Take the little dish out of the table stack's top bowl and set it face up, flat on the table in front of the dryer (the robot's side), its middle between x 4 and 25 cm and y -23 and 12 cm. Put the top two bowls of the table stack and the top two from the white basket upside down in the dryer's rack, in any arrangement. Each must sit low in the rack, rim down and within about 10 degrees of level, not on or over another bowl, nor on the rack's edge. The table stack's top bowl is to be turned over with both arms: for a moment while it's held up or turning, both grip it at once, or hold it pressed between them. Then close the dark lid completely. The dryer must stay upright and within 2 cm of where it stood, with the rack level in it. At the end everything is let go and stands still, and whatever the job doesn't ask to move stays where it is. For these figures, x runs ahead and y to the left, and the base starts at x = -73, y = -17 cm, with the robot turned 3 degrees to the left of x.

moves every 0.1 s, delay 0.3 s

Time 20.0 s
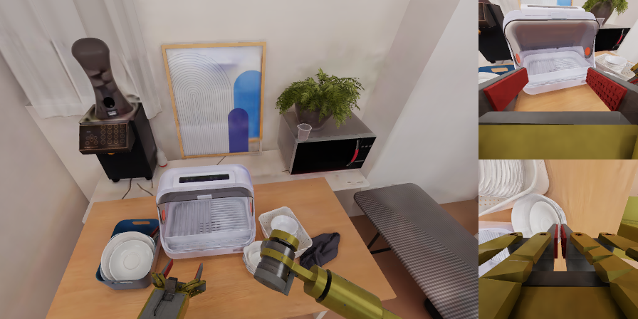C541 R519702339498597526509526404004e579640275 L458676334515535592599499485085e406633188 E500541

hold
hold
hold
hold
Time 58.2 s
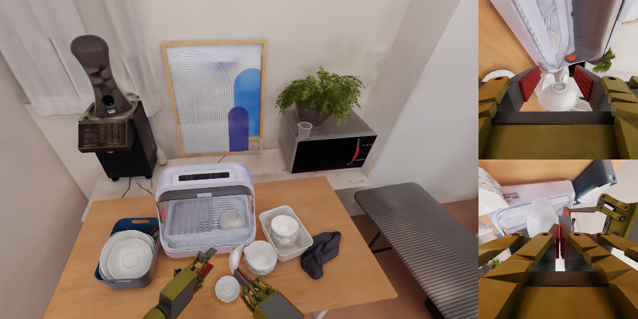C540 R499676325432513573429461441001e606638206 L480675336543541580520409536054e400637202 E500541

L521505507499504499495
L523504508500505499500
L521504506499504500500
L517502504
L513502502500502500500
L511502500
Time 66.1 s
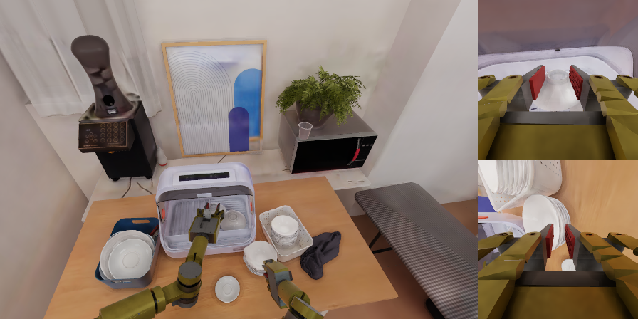C540 R525701337489581557516558420016e590643238 L474690399506539592600500494039e414636269 E500541

R500502502 L500512512e509483523
R499504504 L500508508
R500503502500500500495 L500508503
R500501500500500500495 L501504501
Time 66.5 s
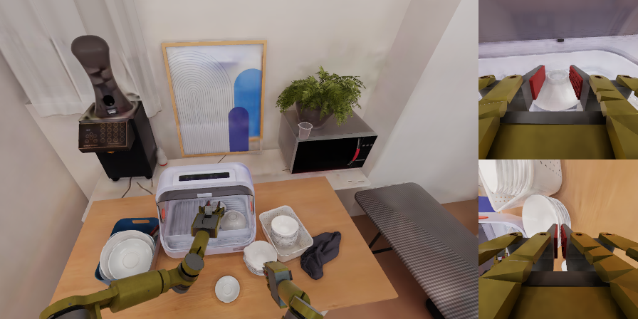C540 R525701338489581557516558420004e590643238 L473698408506539592600500494039e418628282 E500541

R500497499495500499500 L501502500500500499514
R501493497490500498496 L500501500500500499513
R500489499489501498496 L500501500500500500511
R499489499490501499496
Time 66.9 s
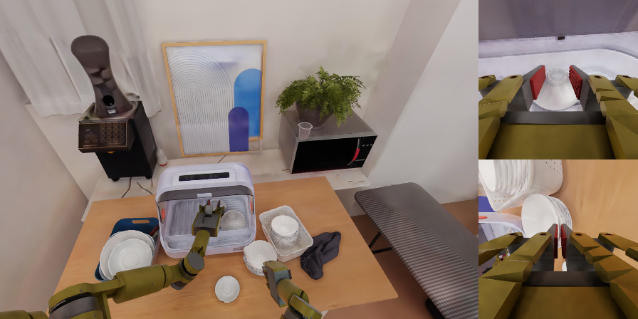C540 R524701338489582556517557419004e589643240 L473699410506538592600500494039e421624286 E500541

R498494500495500500514
R499498501499500500512e502500509
R500500500500500500510e504500506
hold
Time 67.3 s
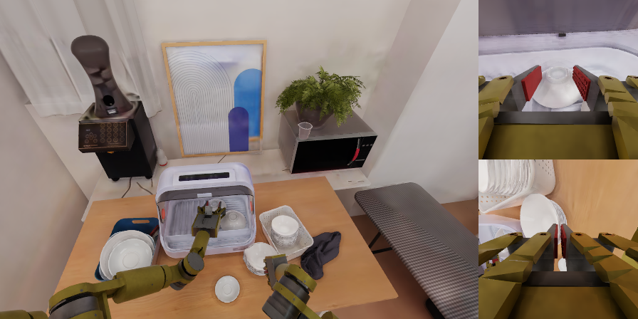C540 R525699336492590543518544412004e582641246 L473700410505538592600500494050e421624286 E500541

hold
hold
hold
hold
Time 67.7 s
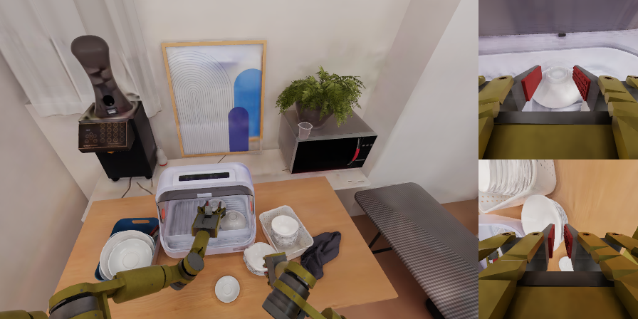C540 R525698337492590542517543411014e583641248 L473700410505538592600500494050e421624286 E500541

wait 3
R500504501505500501500
R500508501511500501500
R501510500507499500500
R501509501502499500500
R500504502501500500485
R501501500500500500485
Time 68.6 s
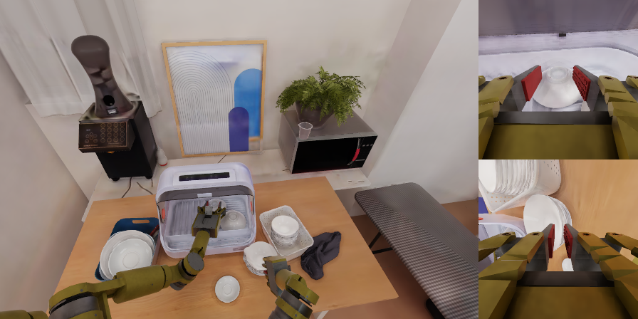C540 R524700338490586550517551416014e587642244 L473700410506538592600500494050e421624286 E500541

R500500500500500500493
hold
hold
hold
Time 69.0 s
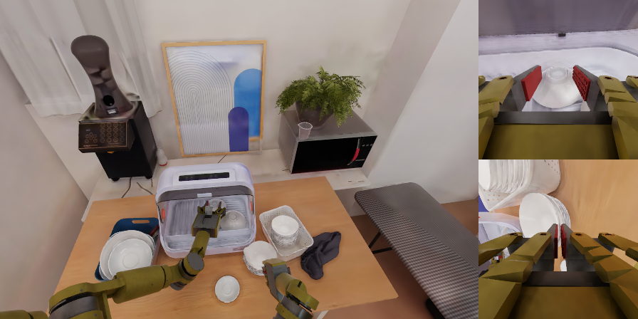C540 R524701338490585551517552417004e588643243 L473700410505538592600500494050e421624286 E500541

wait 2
R496493498
R492485496
R491476495
R490471495
R494483498
R498496500
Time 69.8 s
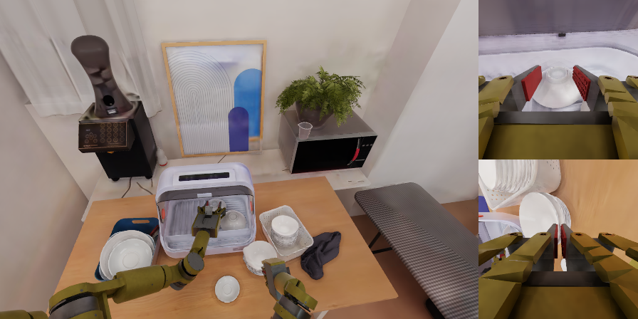C540 R523697337491585551517552416004e586642244 L473700410505538592600500494050e421624286 E500541

hold
hold
R497495494499504509496 L500492496
R493489488497507518496 L500484493
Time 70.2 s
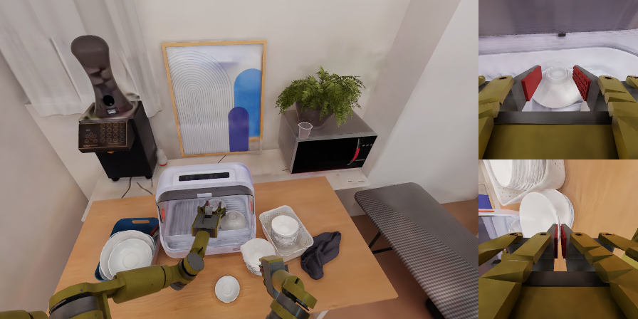C540 R521691335490585551517552416004e583642243 L473700410505538592600500494050e420625285 E500541

R493489486497507520496 L502481479
R494489487497508520496 L502479467
R494493488496508520496 L503478460
R493493491496508520496 L501480456
R493495493496508520496e519500480 L501483453499500497508
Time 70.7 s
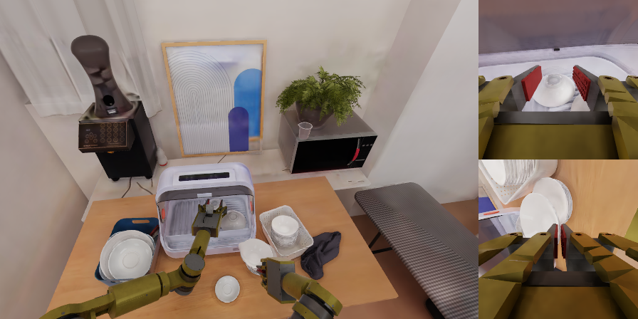C540 R517686331473582550496551414004e587643235 L475692404506538592600500493050e415632276 E500541

R492497495497508520496e521500481 L501483453499500495508
R493497496497507519496 L499488450498499495506
R493498495496507519496 L498490449497499493500
R493497496496508520496 L498493451496498491500
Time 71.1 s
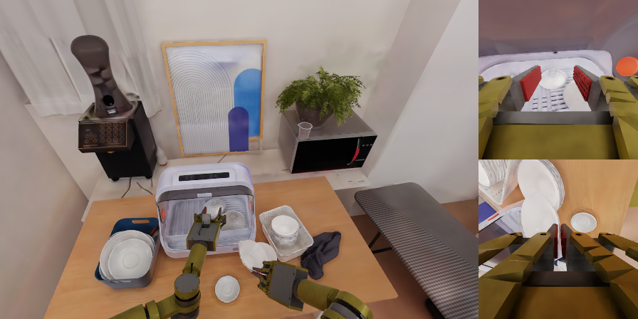C540 R513683328455573550470541414004e593643224 L475682386507538592600497494054e409640258 E500541

R492497496496508520496 L498493456497498490500e497504453
R493497497497508519496e517496483 L500496464496498488500e500501456
R493498496497508519496e517495484 L499499469494497486500
R492498495497507519496 L501500476494497483500
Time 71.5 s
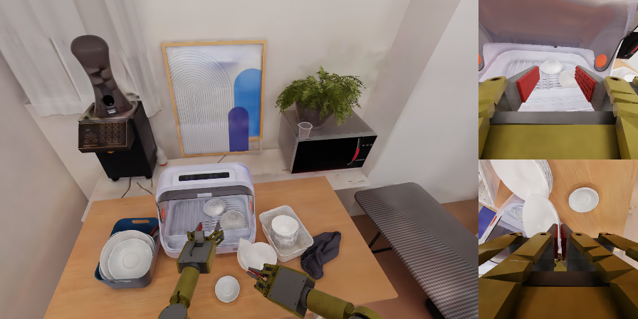C540 R509680327440559553450524417004e600641215 L474677365509540591599485497057e405644240 E500541

R492498495496508520496 L502499483494497482500
R493499496496508520496 L503501486494496482500e502497475
R492497496496508520496 L503500488494496481500e503496476
R492498495496507519496 L502501487494496481500
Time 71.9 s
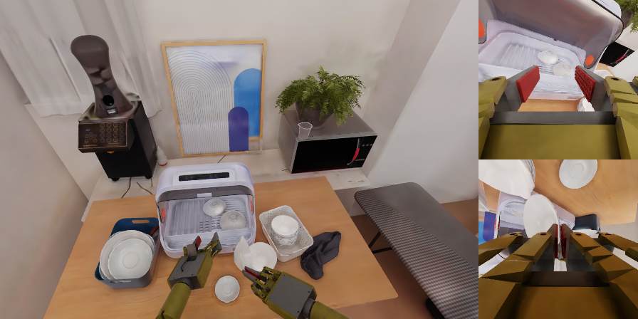C540 R505678326431542559436502423004e605639208 L475676353515545588593463503057e404644226 E500541

R492498495497507519496 L502501487494496481500
R492498496497508519496 L503501487494497481500
R491498496496507519496 L502500488494497481500
R495500498498504511496 L502501488493496481500
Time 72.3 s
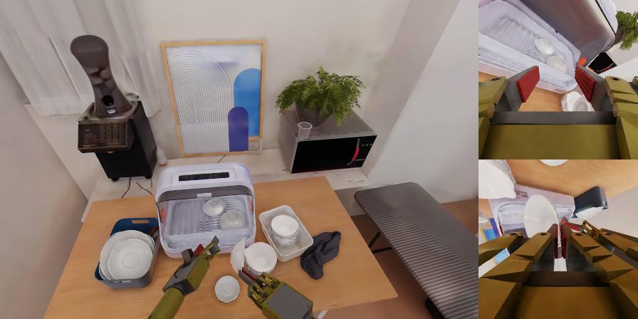C540 R502676325428523566431477432004e608638205 L476675348524546585577438512057e403642217 E500541

R498502498 L502501488494496481500
L502500487494496482500
L502501487493496482500
L503500488494497480500
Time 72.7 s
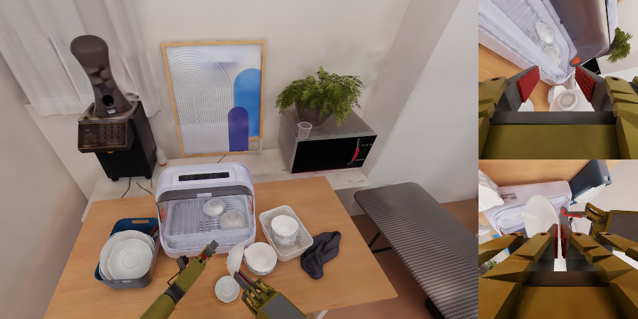C540 R499676323430511570432460439004e609639207 L478675343534546582554419523057e401641210 E500541

L502501488494497481500
L500502492496498491500
L499502498
hold
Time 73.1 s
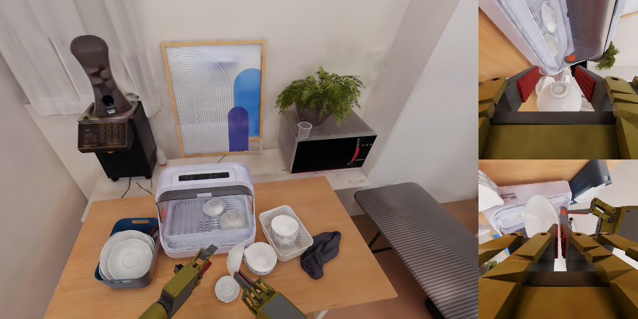C540 R499676323430511571432460439004e609639208 L479675337543542580526409533057e400638203 E500541

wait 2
L510502503500502501500
L520505506500504503500
L521505507500504503500
L519504506500503503500
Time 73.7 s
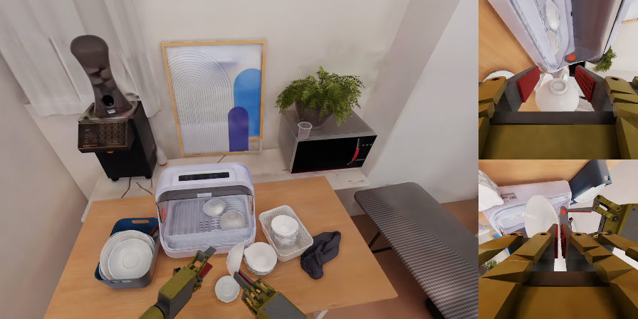C540 R499675323430511570432460438004e609639208 L480675336544542580522409536057e400638202 E500541

L515503503500502502500
L511502501
L509502500
L508502499e501502505
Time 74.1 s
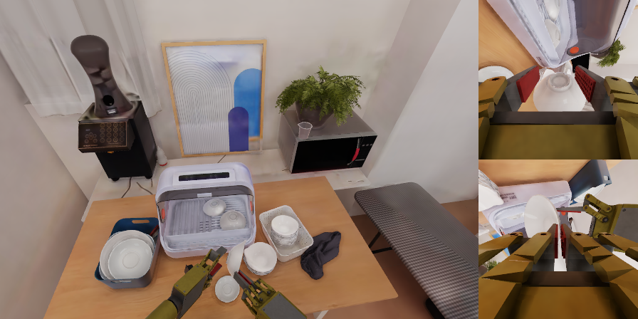C540 R499675323430511570432460438004e609639207 L487678338546544577527410535057e401640208 E500541

L504501499500501500494e497502505
L502500500500501501494
L500500500500500500488
L500500500500500500488
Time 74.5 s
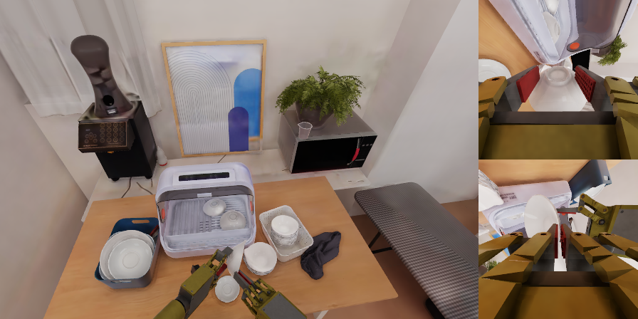C540 R499676323430511571432460439004e609639207 L492678338547544577527410535056e404640210 E500541

L500501500500500500488
L500500500501500500488
L500501500500500500494
L500501500500500500488
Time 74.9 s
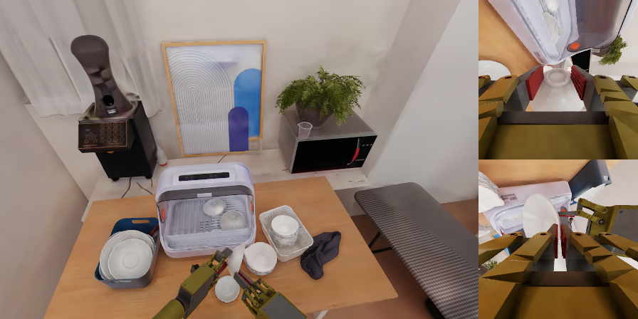C540 R499676323430511571432459439004e609639207 L491679338546545577528411535044e403641210 E500541

L500499500501500500494
L500500500500500500494
L500500500500500500494
L500500500500500500504
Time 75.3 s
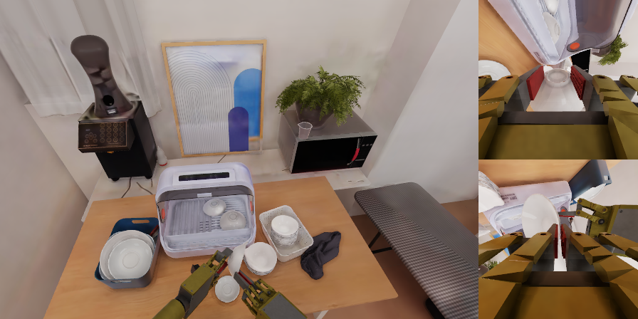C540 R499676323430511571432459439004e609639207 L492679338546544577528410535043e404640210 E500541

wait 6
R500500500500500500520
R501501500500500500520
R500500500500500500517
R500500501500500500505
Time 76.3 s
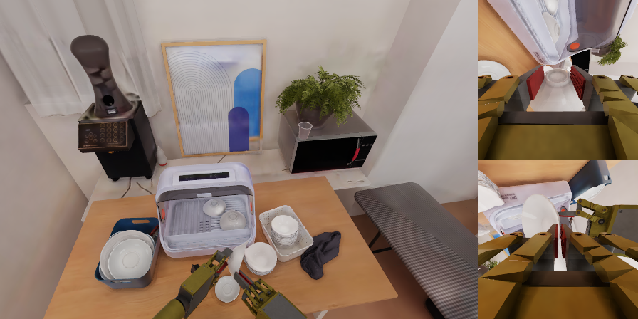C540 R499676323430511571432460439004e609639207 L492678338546544577528410535043e404640210 E500541

hold
hold
hold
hold
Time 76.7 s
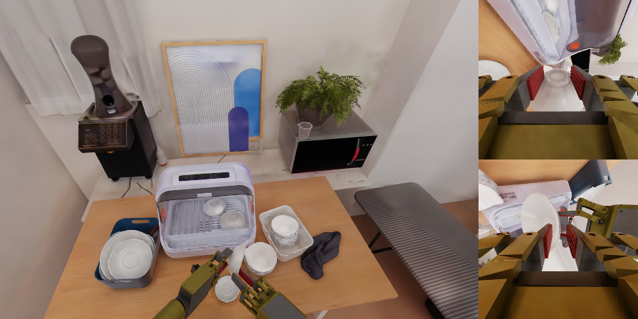C540 R499675323430511571432460438022e610638207 L492678338546544577528410535043e403641210 E500541

hold
R511499491500499499500
R521497482500499498500
R526496487501497490525 L478495506501500507500
R527494497503494483525 L457489511503500513500
R529492505504493480517 L462489513504500516500
R526495507504492479500 L473496512504499519500
R525496513505493479500 L484497513505499520500
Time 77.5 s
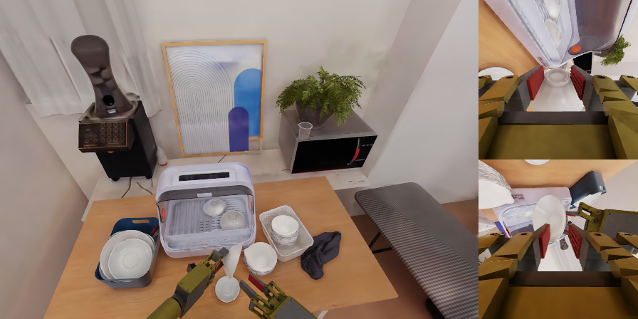C540 R506674318429515568431465436029e615636202 L488679338545547576532412535043e401641211 E500541

R522500516504493478500 L489500512504499521500
R520501520504492478500 L490500512505499522500e528502507
R519502522507490476500e571494596 L489501512505499522500e527501506
R519503523507490476500 L489502512504499523500
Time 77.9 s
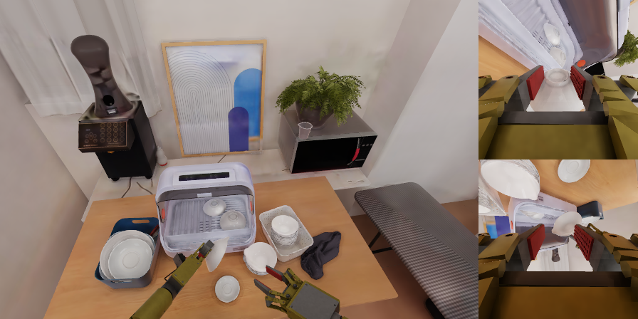C540 R519672322430536561433494426046e623634206 L474676344527553580559425529043e399642218 E500541

R518503524506491478500 L490501512504499522500
R519503523506491477500e519476576 L491499513505499522500
R516502522505492479500 L490501512505499522500
R517502524505492479500 L490500513504499522500
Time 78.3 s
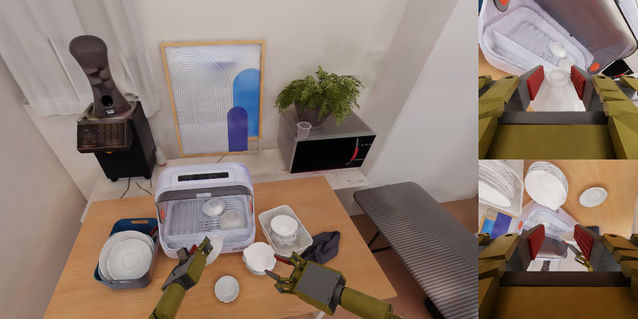C540 R527674331438555556445520419046e646631242 L469677349507553584581448526043e409643223 E500541

R516502523504492479500e479498521 L489500513504499523500e512492519
R516500522504493479500e477504520 L490499512505500523500
R515501521504493480500 L490500512505499522500
R515502522504492479500 L494499508503499513500
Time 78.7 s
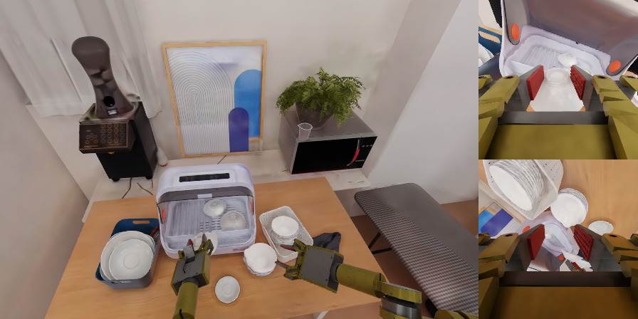C540 R535678341453570554466542416046e647625265 L464679355489547588594477524043e415643230 E500541

R515502523505492479500e474506518 L500499503
R514502522504492480500e472508514 L500499500
R515503521504493481500
R510507520503495486500
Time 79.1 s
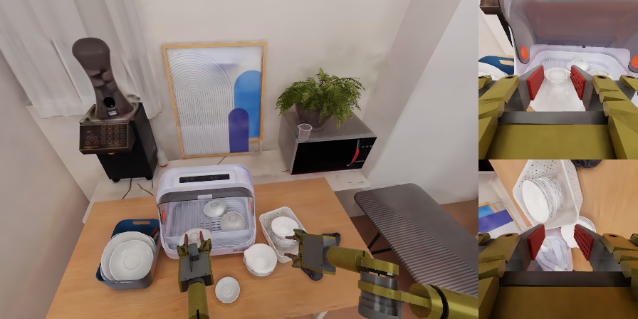C541 R539687352472579554491554416046e633632276 L457687362479538590597500523043e413649241 E500541

R505511518502497490500e480510500
R501515516501499495500e478517488
R496520513
R499513507
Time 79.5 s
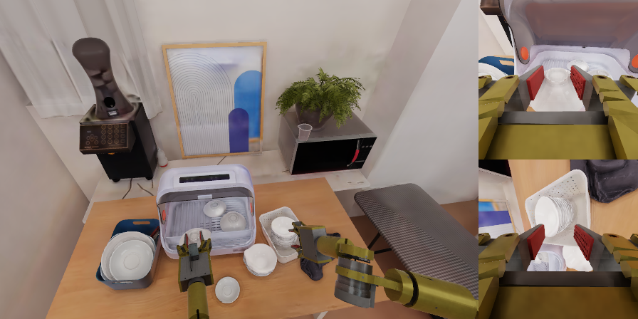C541 R545689360487582556512557419046e625633281 L457687362479538590597500523043e413649241 E500541

R501502501e496506496
Re497506496
hold
hold
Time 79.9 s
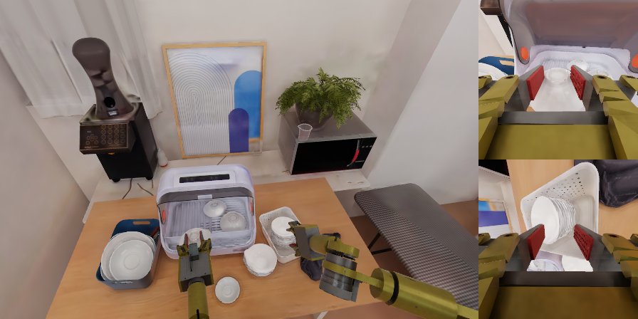C541 R545696365490582556515557419046e619637278 L457687362479538590597500523043e413649241 E500541

hold
R499503503500500500473 L491502520
R499506505500500500473 L483504540
R499507505500500500482e487510485 L478502548
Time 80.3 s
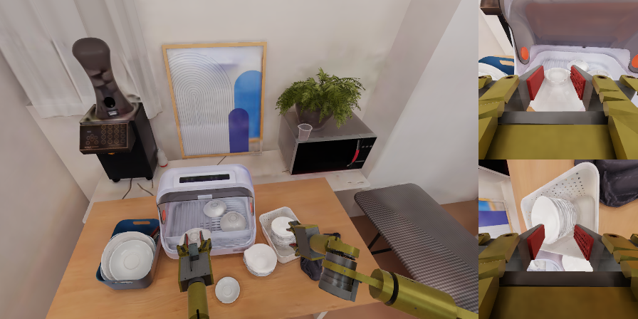C541 R545696365490582556515557419046e618638277 L457687362479538590597500523043e413649241 E500541

R498507505e482514480 L478502548500500500500
R499508504500501501505 L480504545e485494539
R499507503 L481507543e484492541
R499506503e488507489 L483511539
